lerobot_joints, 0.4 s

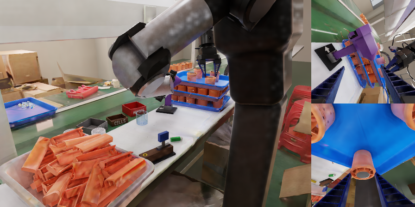R joints -31 -78 24 -105 -101 93 -15, 248 -298 191, -23 24 -94, -72 -70 0, 53. L joints -40 49 -71 -103 59 -9 38, 355 -71 173, 41 -89 -20, -32 -35 88, 84. Camera -192 761 439, 57 -75 -34, -80 -60 -1
{"right_j1.pos": -30.8, "right_j2.pos": -78.4, "right_j3.pos": 24.4, "right_j4.pos": -105.3, "right_j5.pos": -100.7, "right_j6.pos": 93.0, "right_j7.pos": -14.5, "right_grip.pos": 51, "left_j1.pos": -40.2, "left_j2.pos": 49.4, "left_j3.pos": -71.4, "left_j4.pos": -103.1, "left_j5.pos": 58.8, "left_j6.pos": -9.1, "left_j7.pos": 38.3, "left_grip.pos": 81}

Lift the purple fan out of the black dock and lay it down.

{"right_j1.pos": -30.8, "right_j2.pos": -78.4, "right_j3.pos": 24.4, "right_j4.pos": -105.3, "right_j5.pos": -100.7, "right_j6.pos": 93.0, "right_j7.pos": -14.5, "right_grip.pos": 11, "left_j1.pos": -47.2, "left_j2.pos": 40.0, "left_j3.pos": -86.4, "left_j4.pos": -87.0, "left_j5.pos": 60.8, "left_j6.pos": -34.0, "left_j7.pos": 13.7, "left_grip.pos": 82}
